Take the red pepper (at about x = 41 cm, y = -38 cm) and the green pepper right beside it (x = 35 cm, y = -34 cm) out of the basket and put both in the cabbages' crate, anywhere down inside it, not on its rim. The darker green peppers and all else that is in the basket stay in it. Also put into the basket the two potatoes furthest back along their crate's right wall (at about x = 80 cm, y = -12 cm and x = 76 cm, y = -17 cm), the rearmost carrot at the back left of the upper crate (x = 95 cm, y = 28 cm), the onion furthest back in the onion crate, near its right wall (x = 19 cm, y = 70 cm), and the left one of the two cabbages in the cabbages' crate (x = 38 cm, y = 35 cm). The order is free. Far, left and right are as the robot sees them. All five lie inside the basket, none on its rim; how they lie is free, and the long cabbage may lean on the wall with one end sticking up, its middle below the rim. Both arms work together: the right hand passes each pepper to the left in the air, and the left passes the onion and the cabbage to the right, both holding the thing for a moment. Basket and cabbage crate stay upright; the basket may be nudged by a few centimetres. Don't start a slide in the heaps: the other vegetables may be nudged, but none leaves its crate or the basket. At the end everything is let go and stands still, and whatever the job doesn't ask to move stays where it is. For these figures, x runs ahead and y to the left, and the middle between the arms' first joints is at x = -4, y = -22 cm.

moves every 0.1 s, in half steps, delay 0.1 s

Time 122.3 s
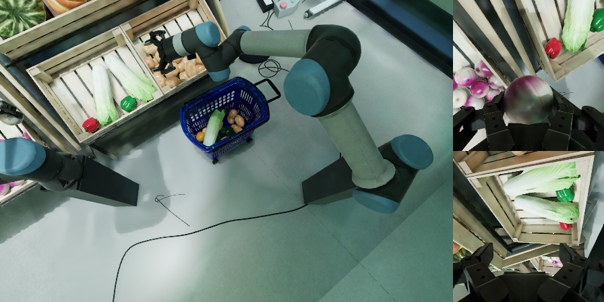C571 R425680410416552514523558422085 L305688351509599511599490508056

hold
L500500504
L503498516502502500490
L509496533506502499490
L515494553510502499490
L522492570512502497490
L530492586514502495490
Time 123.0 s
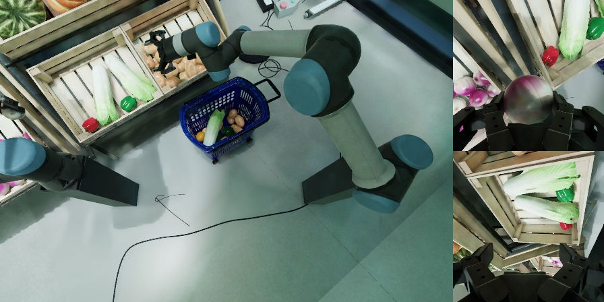C571 R425680410416552514523558422085 L307687359510598516599489506056

L541490597515504493490
L550490606517504490490
L562490613519506488490
L575490620521506486490
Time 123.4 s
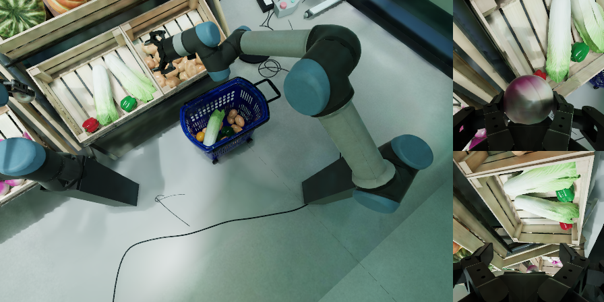C571 R425680410416552514523558422085 L315685378515595526599483502056

L591490620521508486490
L603490617521508484490
L614490610520510480490
L626492603520510478490
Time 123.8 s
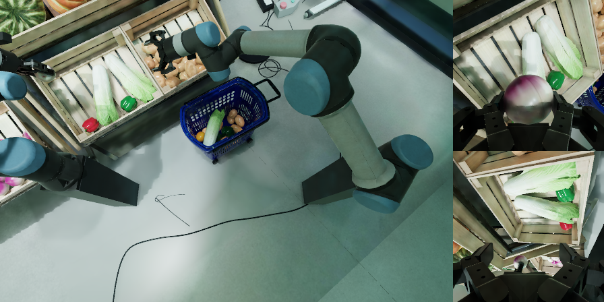C571 R425680410416552514523558422085 L333684399526589538596474494056

L637494592518512476490
L646498579518512474490
L648498565516514473490
L651500549514516473490
